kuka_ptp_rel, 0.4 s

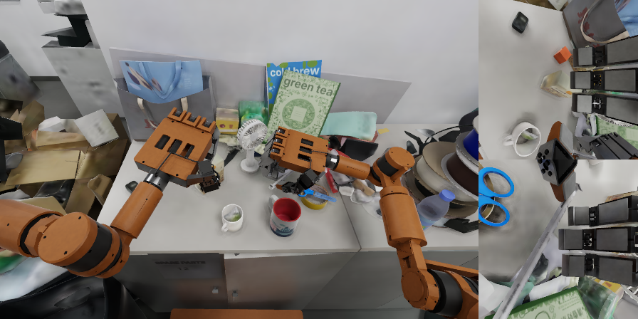R joints 134 -87 -80 -53 -87 -84 83, 564 -125 62, 6 5 -100, -92 -39 -7, 12, tips -135 -60 124, -122 -84 121, -85 -98 113, -66 -125 102. L joints -153 -74 2 124 36 -86 105, 485 87 194, 6 0 -100, 89 45 5, 32, tips -134 63 125, -128 101 124, -103 126 124, -80 151 112. Torso joints 607. Base. Head 0 46. Camera 85 1 656, 69 0 -72, 1 -100 1

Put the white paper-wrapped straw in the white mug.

R: PTP_REL {A1 -0.16, A2 -0.12, A3 -0.13, A4 -1.42, A5 -0.16, A6 0.27, A7 1.07}
R: GRIP(10.5)
L: GRIP(31.3)
